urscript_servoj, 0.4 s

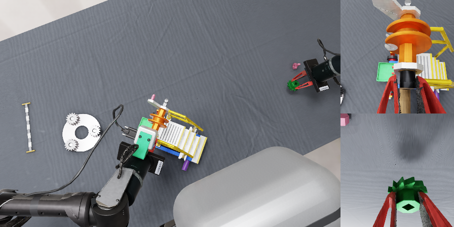R joints 14 92 -69 6 -52 115, 303 -470 74, 10 33 -94, -99 13 -6, 24. L joints -41 138 -21 45 77 -76, 317 77 265, 48 -51 -71, -73 -68 0, 16. Camera 217 68 923, 21 -10 -97, -44 -90 0
servoj([0.2522, 1.6089, -1.2007, 0.0979, -0.9076, 2.0002]) # right
rq_move(188) # right
servoj([-0.7116, 2.4026, -0.3603, 0.7929, 1.3474, -1.3257]) # left
rq_move(210) # left

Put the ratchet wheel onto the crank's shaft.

servoj([0.2936, 1.6420, -1.2152, 0.1714, -0.9435, 1.7873]) # right
rq_move(255) # right
rq_move(255) # left
